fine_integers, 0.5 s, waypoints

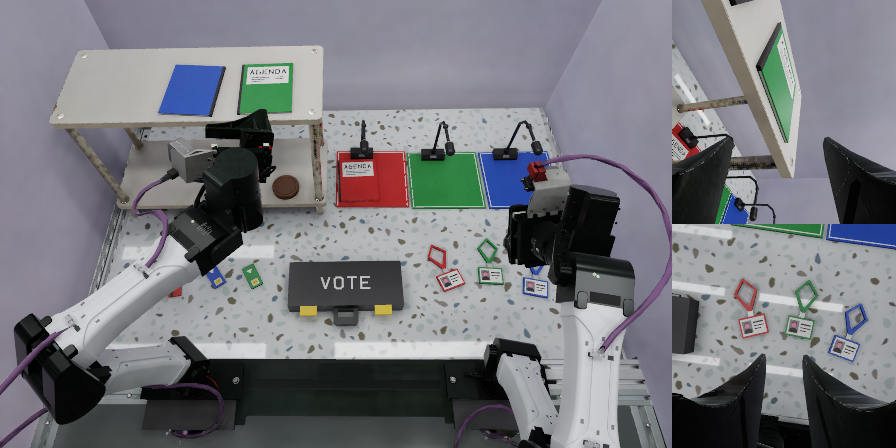R 198 -310 244, 73 10 -67, 14 -99 0, 28. L 352 145 366, 98 18 -9, 13 -23 96, 76. Camera -176 -5 964, 49 2 -87, 0 -100 -2
19841,-31034,24427,-28164,-1994,-12493,2847,35155,14470,36623,13927,12960,14615,7645

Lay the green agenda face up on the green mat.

19903,-30969,24419,-28173,-1975,-12415,2950,42567,14192,35110,12288,13922,13244,7668
